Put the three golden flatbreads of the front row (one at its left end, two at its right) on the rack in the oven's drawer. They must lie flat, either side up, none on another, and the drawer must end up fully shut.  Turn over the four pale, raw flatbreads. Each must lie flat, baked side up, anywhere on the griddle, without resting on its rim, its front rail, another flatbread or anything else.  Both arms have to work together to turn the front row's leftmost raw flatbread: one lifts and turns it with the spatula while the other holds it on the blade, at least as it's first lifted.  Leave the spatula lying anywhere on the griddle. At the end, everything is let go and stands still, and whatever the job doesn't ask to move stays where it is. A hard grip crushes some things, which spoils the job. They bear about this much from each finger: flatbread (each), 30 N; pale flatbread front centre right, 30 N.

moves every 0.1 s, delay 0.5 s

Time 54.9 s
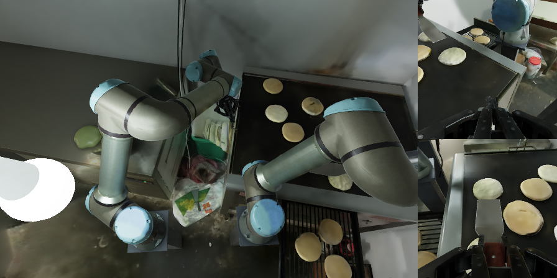C562 R655727334440578517528501596028 L529724390538566435413501450000

R495499501499500496490
R490498503498500493490
R484504505497500489490
R483511506497499488490
R479517507498499492490
R476518507499500497490
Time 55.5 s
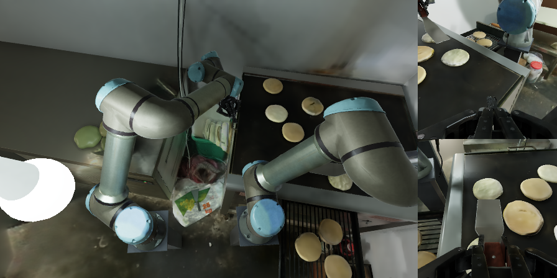C562 R655727334441579517528500596028 L531725391539564434414500449000

R467514509500500502490
R461509511501500503490
R457505513501499504490
R457505512501500503490
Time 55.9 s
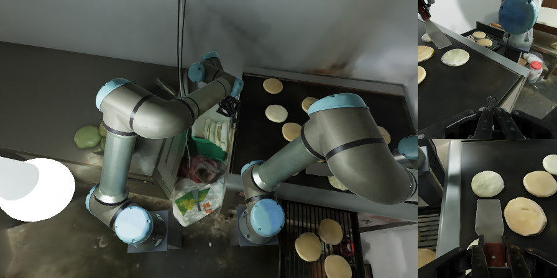C562 R648730336453587514528500596028 L531725391539564434414500449000

R456505512501500503490 L504503493
R456505512501500503490 L508507486
R457505513501500504490 L515514474
R457505512501500504490 L519515468
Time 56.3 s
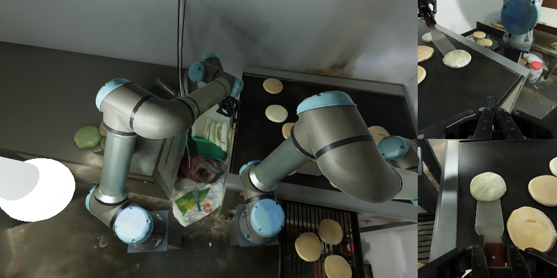C562 R635734340450585514528500596028 L531725391539564434414500449000

R457506512501500504490 L523519461
R456506512501499504490 L523519460
R456506512501499504490 L522519463
R456505512501500504490 L520517467
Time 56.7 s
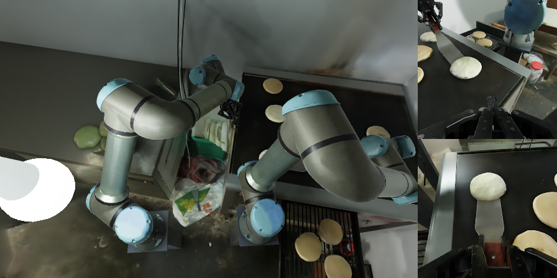C562 R619736344446583515528500596028 L534728386539564434414499449000

R458504512501500503490 L514516476
R460504512501500503490 L509516483
R462503511 L505517490
R463503510 L504520491
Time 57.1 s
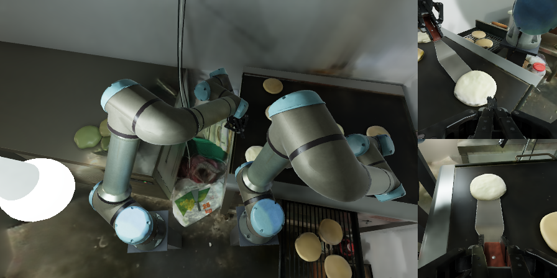C562 R603738349442580516528500596028 L542736372539564434414499449000

R467502508500500501490 L503520493
R472501507 L502519494
R484500504 L500512497
R494500502 L499505498
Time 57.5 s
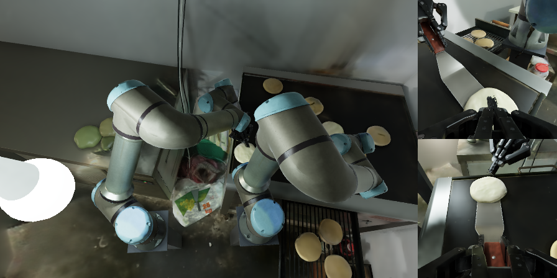C562 R588739353439577518528500596028 L546742365539564434414500449000

hold
hold
L499501500
L499502499
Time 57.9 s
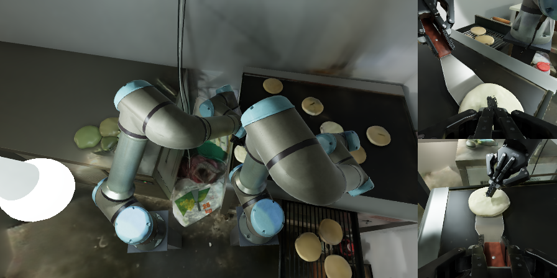C562 R578740356438577518528501596028 L547748363539564434414500449000

L499502500
L500503500
L500503500
L500502500
L500502500
L500503500
L500503500
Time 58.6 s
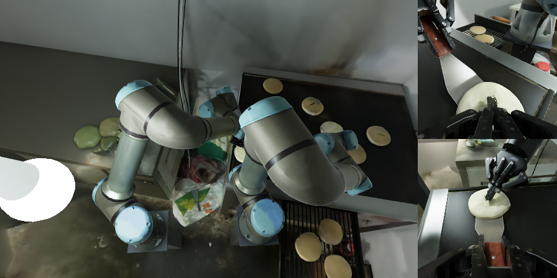C562 R578740356438577518528501596028 L547749363539564434414500449000

L500500500
L500500500
hold
hold
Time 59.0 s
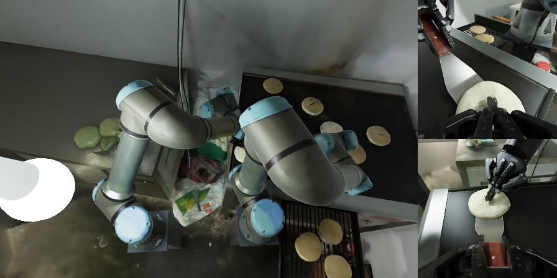C562 R578740356438577518528501596028 L547750363539564434414500449000

R499499501501500503490 L500499500
R498499501502500506490 L501498500
R497498501502500508490 L502496500
R496497501502500507490 L503493500
R497495501502500507490 L504489499
R497493500502500507490 L505486499
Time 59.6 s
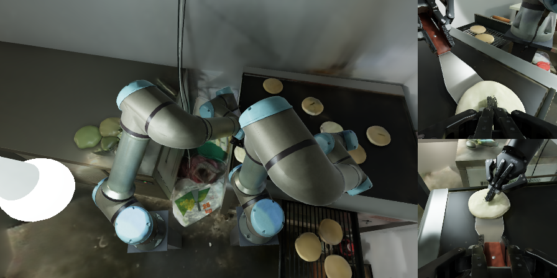C562 R578740356438576518528501596028 L547750363539564434414500449000

R500491500502500507490 L506484498
R502490499502501507490 L507483499
R504490499502501507490 L507482498
R505490499501501506490 L506483499
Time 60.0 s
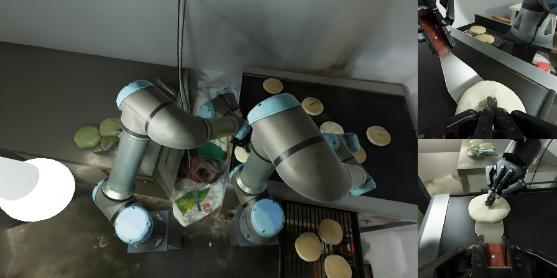C562 R577739356431570519527500596028 L548749363539564434414499449000

R505491499501500505490 L505484499
R505492499501500505490 L505486499
R503495499501500504490 L504490499
R502496499501500503490 L503492499
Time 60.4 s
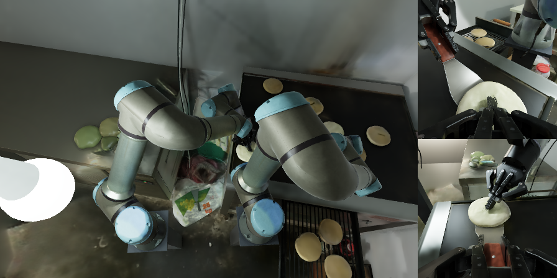C562 R578736356426563521528500596028 L550743362539564434414499449000

R501498499 L502495500
R500498500 L501496500
L501498501
L500498500
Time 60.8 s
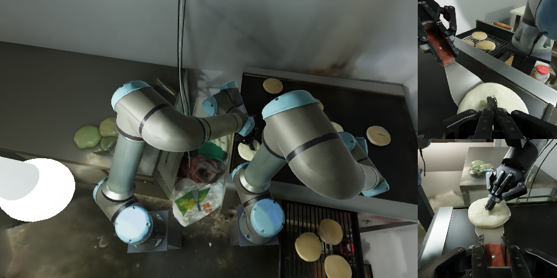C562 R580733356422558522527500596028 L552739362539564434414499449000

hold
hold
hold
hold
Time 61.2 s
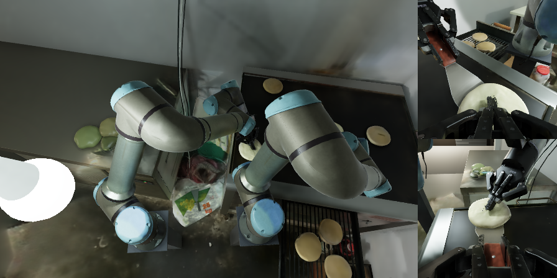C562 R580732355421558522527500596028 L552738362539564434414499449000

hold
L497492504
L495483508
R506501494500504500490 L487470518
R511502488500508500490 L481463524501499500500
R521504478500515500490 L466468533501496500514
R525505473500518500490 L456476537501493500513
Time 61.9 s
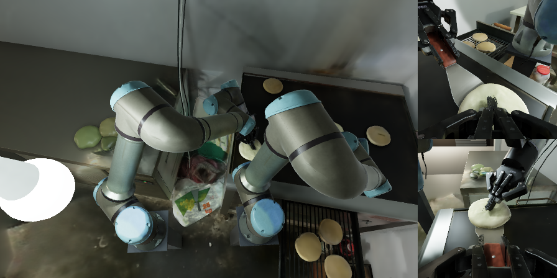C562 R580732356421557522527500596028 L552737361538564434414499449000

R535507464500525500490 L448483540501492500531
R540507458500528500490 L448483540501493500519
R542508456500530499490 L448484540501493500535
R539507458500528499490 L448484539501493500523
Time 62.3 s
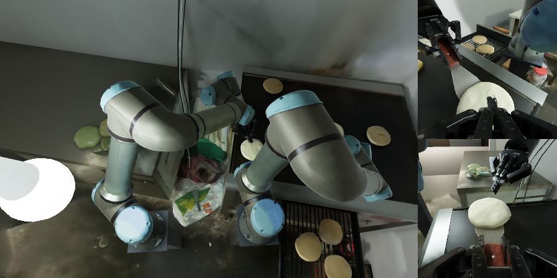C562 R583733352423557529536500593028 L545726369539564434415499448000

R531507467499523499490 L448484539502492501535
R524506474497518498490 L447484539502493501524
R511506488495510496490 L451485536502493500532
R504506496494504495490 L456487533501494500522
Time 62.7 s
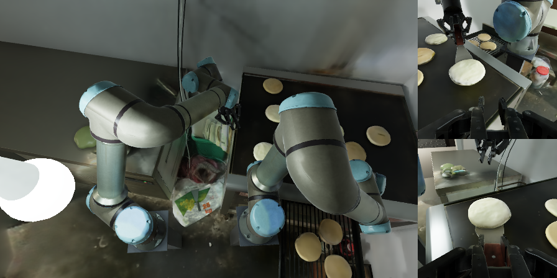C562 R597735337438557553565500576028 L526720384545565439420499440031

R496499506489500492490 L468493525500495500521
R492493510485500490490 L475495520500497501512
R490482513481500487490 L488499509500498500507
R490477512481500486490 L495500504
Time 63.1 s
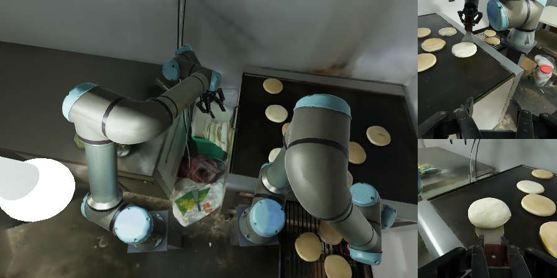C562 R606737327454561565582500557028 L507714398550567445426500433067

R494473508481500486490 L500502501
R497474503482500486490
R499467501482500487490
R499460502481500486490
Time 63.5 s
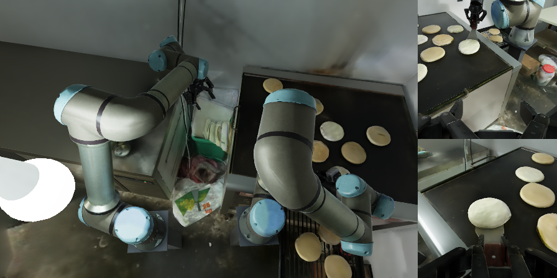C562 R604735330463576553582500557028 L497711406553567448429500429087

R494452509482500487490
R490450514483500488490
R482450524488500491490
R478453530491500493490
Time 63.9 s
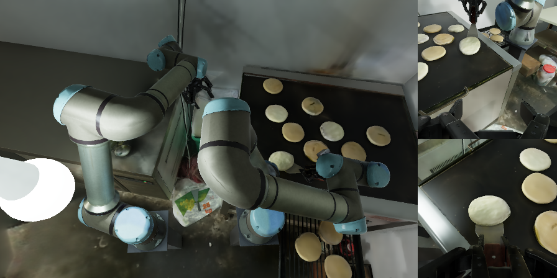C562 R602725332477592533582500557028 L497711406553567448430500429087

R471464540495500496490
R468473545497500498490
R466487546
R469494544
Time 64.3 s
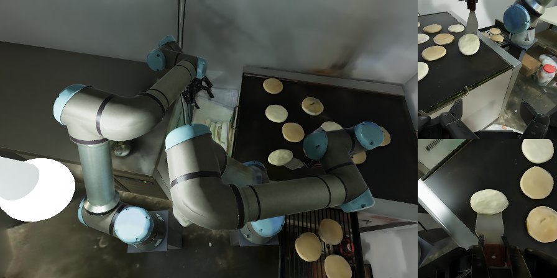C562 R599707337492599512582500557028 L497711406553567448430500429087

R475501536
R480502530
R490502516
R496501507
